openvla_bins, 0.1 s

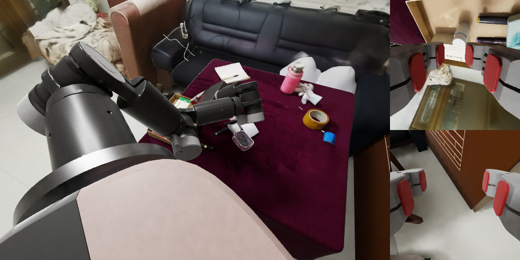R 678 566 490, 64 10 76, 52 67 -53, 106. L -25 -118 948, -45 4 89, -55 77 -31, 43. Base. Head 58 52. Camera 776, 0 -61 -79

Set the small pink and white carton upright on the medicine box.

128 128 128 128 128 128 255 128 128 128 128 128 128 110 131 127 128 128 128
